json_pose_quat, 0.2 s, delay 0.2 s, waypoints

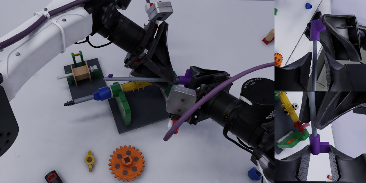R 303 -131 203, 72 60 -34, 55 -20 81, 33. L 292 -78 221, -32 -84 -44, -16 -40 90, 25. Camera 3 12 706, 47 -5 -88, -1 -100 5
{"right": {"position": [0.303, -0.131, 0.203], "rotation": [0.099, 0.529, 0.623, 0.567], "gripper": 0.033}, "left": {"position": [0.292, -0.078, 0.221], "rotation": [0.523, 0.833, -0.156, -0.091], "gripper": 0.025}}

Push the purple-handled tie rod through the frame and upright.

{"right": {"rotation": [0.095, 0.527, 0.626, 0.567], "gripper": 0.000}, "left": {"position": [0.295, -0.087, 0.211], "rotation": [0.522, 0.833, -0.159, -0.084]}}
